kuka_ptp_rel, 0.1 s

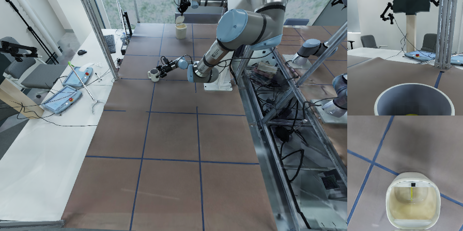R joints 89 -113 118 -89 125 -111, 352 -815 265, 8 -16 -98, 90 44 0, 1. L joints -17 -160 -38 -91 -29 -116, 603 -9 61, 88 39 -26, 41 -91 0, 88. Camera 376 1122 1023, 2 -57 -82, -100 -4 0

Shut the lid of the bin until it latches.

R: PTP_REL {A1 0.63, A2 0.59, A3 -0.77, A4 -0.26, A5 0.05, A6 -0.77}
R: GRIP(1.7)
L: PTP_REL {A1 0.33, A2 0.19, A3 -0.94, A4 1.33, A5 0.09, A6 -0.67}
